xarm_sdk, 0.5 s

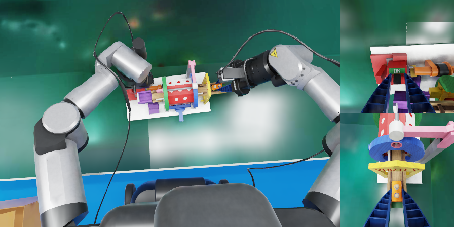R 418 -178 137, -3 55 -84, 100 7 1, 19. L 449 125 79, 0 -1 -100, 5 -100 1, 24. Camera 184 21 1071, 15 -1 -99, -6 -100 0
right.set_servo_cartesian([418.2, -178.0, 136.7, 179.5, -33.2, 94.1])
right.set_gripper_position(161)
left.set_servo_cartesian([449.0, 125.4, 78.6, 179.7, 0.2, 2.8])
left.set_gripper_position(203)

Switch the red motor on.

right.set_servo_cartesian([418.4, -178.6, 133.5, 179.6, -33.2, 94.0])
right.set_gripper_position(0)
left.set_servo_cartesian([449.0, 125.6, 78.4, 179.8, 0.3, 2.9])
left.set_gripper_position(194)
